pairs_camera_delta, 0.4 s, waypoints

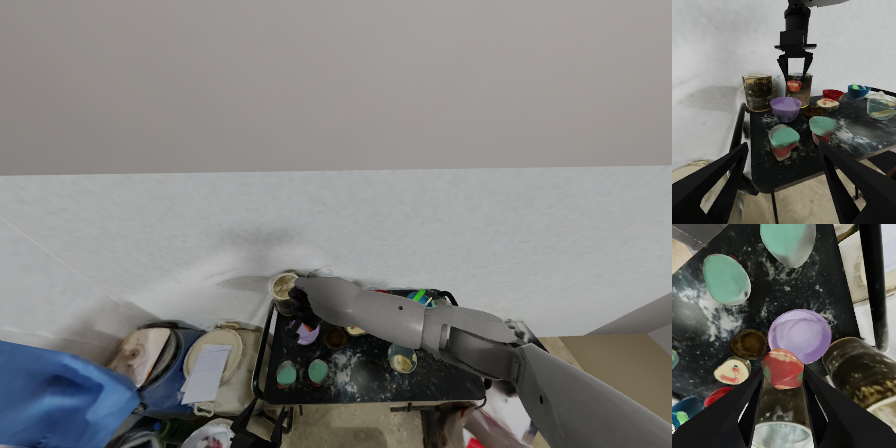R -91 346 746, 1 74 67, -88 -30 35, 46. L -191 518 604, 28 -60 75, 96 19 -21, 84. Base. Camera 897, 0 -74 -67

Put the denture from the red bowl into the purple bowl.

R: position x=-23 y=+0 z=+9 rotation rx=+0.3 ry=-1.0 rz=-0.5 grip=-46 | L: position x=+1 y=+0 z=+0 rotation rx=+0.2 ry=-0.1 rz=+0.1 grip=+1 | base forward=-1 left=+0 turn_left=+0.0
